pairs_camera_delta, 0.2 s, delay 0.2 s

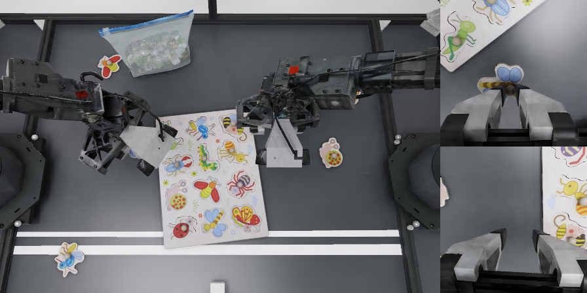R 110 -34 679, 4 31 95, -100 2 4, 31. L -189 -2 660, -2 29 96, -49 83 -27, 11. Camera 704, -1 -29 -96

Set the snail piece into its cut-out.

R: position x=+86 y=+39 z=-20 rotation rx=+1.8 ry=+15.0 rz=+50.5 grip=+1 | L: position x=+106 y=+74 z=-37 rotation rx=+0.5 ry=+2.2 rz=+1.0 grip=-11
